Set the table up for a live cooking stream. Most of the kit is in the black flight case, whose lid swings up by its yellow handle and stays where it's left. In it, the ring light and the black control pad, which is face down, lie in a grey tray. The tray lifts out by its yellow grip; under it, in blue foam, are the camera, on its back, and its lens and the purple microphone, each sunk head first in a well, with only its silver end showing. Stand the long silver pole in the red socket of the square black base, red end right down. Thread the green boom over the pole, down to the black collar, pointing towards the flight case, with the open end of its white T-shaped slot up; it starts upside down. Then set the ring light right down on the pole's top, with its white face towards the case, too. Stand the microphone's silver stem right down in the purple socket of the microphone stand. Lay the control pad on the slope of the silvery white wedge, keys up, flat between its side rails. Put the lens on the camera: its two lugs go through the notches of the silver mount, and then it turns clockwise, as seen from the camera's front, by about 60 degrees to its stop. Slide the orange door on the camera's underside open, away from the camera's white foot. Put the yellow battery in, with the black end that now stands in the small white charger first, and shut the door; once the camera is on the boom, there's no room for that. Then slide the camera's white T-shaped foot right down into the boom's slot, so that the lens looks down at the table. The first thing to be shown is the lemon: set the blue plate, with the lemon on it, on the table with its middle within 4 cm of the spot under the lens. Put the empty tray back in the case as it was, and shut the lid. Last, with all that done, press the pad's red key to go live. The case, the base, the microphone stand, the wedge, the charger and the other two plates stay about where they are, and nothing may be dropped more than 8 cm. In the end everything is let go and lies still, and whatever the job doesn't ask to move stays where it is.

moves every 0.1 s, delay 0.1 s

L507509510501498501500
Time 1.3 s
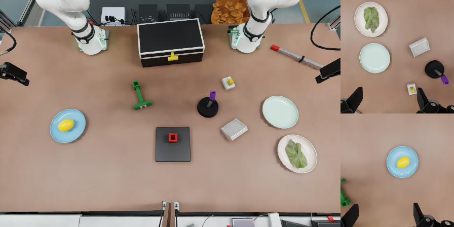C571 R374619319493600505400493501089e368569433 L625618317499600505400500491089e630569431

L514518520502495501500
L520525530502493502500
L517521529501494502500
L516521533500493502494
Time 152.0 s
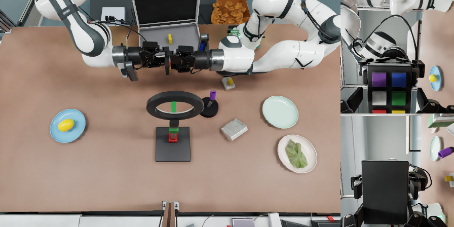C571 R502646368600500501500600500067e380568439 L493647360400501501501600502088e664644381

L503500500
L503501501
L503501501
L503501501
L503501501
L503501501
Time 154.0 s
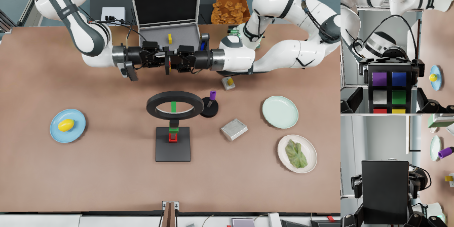C571 R502646368600500501500600500067e380568440 L494646361400501501502600501080e665644381

L499500500500500500460
L499500500500500500460
L499500500500500500460
L499500500500500500460
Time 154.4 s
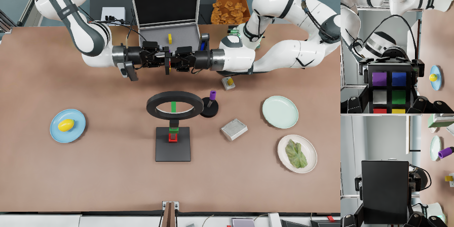C571 R502646368600500501500600500067e380568440 L494646360400502501502600501066e665644381

hold
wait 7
R500500501500500500518
R500500501500500500518
R500500501500500500518
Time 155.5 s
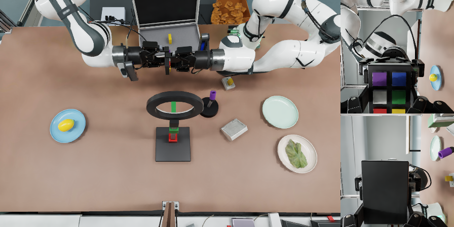C571 R502646368600500501500600500070e380568440 L494646360400502501502600501066e665644381

R500500500500500500512
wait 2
L500498499
L500498498
L500498498
L500498498
L500498498
L500498498
L500498498
L500499498
hold
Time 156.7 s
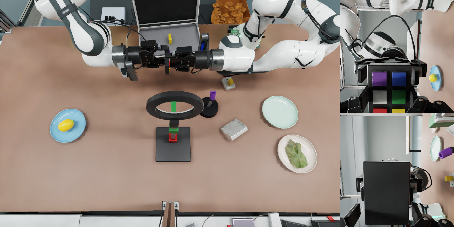C571 R502645368600500501500600500085e380568440 L494647361400502501502600501066e665644381

hold
hold
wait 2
R485500500 L505500501
R470500500 L510500501
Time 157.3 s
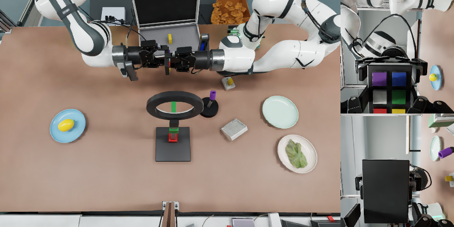C571 R502646368600500501500600500085e380568440 L494647360400502501502600501066e665644381

R456499499 L515500501
R459494499 L516500501
R455489500500500500500 L518499502502500499490
R453488502500499502500 L519499505504499498490
